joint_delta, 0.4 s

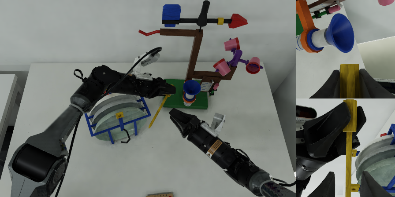R joints 23 83 -27 -28 -53 103, 321 -72 230, 70 72 -5, 3 -9 -100, 23. L joints -24 115 -98 -67 55 19, 406 -60 231, 14 -87 -48, -33 -50 80, 15. Camera -12 5 912, 50 0 -87, 0 -100 0

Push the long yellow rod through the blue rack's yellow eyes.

R496497508496495505501 L500500500500500500490
